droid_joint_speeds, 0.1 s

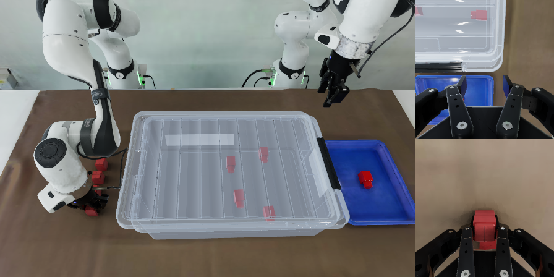R joints 1 37 0 -87 -3 125 5, 705 -390 16, -1 -3 -100, -1 -100 3, 32. L joints -5 -15 -7 -115 -2 102 83, 482 335 304, 0 0 -100, -100 0 0, 56. Camera 1062 -44 886, -59 4 -80, 2 100 3

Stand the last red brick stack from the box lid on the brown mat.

[0.04, 0.00, -0.06, 0.00, 0.06, 0.00, -0.04, 1.00, 0.00, 0.00, 0.00, 0.00, 0.00, 0.00, 0.00, 0.36]
